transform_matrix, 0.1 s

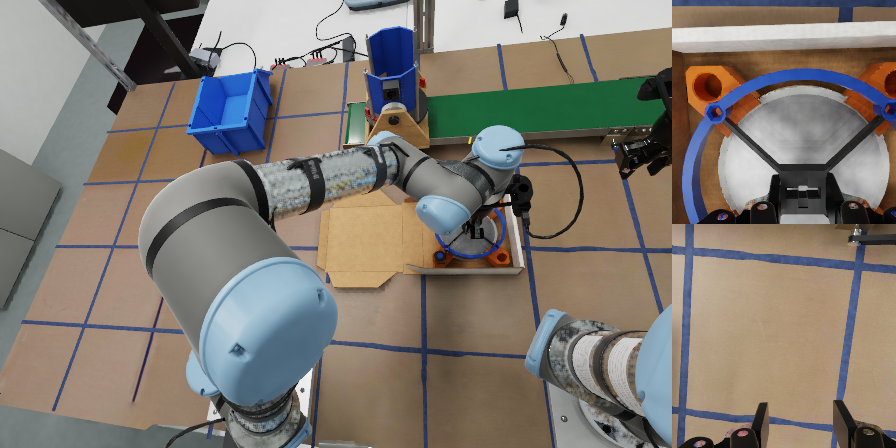R 417 -416 178, 0 0 -100, 12 -99 0, 47. L 355 -115 59, 0 0 -100, -100 -3 0, 32. Camera -2 2 859, 40 24 -89, 9 -97 -22
right matrix: 0.993 0.122 0.004 0.417 0.122 -0.993 0.001 -0.416 0.004 -0.001 -1.000 0.178; gripper: 0.047
left matrix: 0.028 -1.000 0.003 0.355 -1.000 -0.028 -0.003 -0.115 0.003 -0.003 -1.000 0.059; gripper: 0.032

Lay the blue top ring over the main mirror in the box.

right matrix: 0.993 0.122 0.005 0.417 0.122 -0.993 0.002 -0.416 0.005 -0.001 -1.000 0.178
left matrix: 0.027 -1.000 0.001 0.353 -1.000 -0.027 0.000 -0.113 0.000 -0.001 -1.000 0.053; gripper: 0.000
